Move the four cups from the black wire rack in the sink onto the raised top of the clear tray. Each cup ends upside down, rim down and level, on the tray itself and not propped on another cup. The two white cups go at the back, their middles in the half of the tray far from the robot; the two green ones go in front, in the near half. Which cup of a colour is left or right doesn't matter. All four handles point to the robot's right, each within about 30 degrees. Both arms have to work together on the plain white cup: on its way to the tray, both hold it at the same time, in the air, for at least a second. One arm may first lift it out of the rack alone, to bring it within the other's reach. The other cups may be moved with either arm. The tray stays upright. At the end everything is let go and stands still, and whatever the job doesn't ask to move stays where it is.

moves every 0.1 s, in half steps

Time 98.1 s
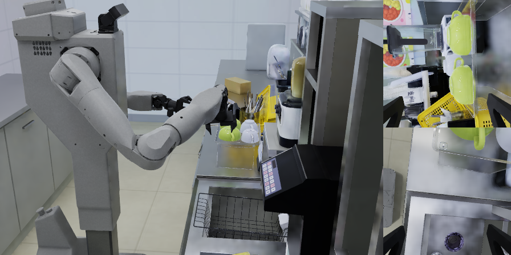C520 R537671692507591542600492501087e467653589 L509675772586514451488599508089e353666800 E500555

hold
hold
hold
hold
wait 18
done
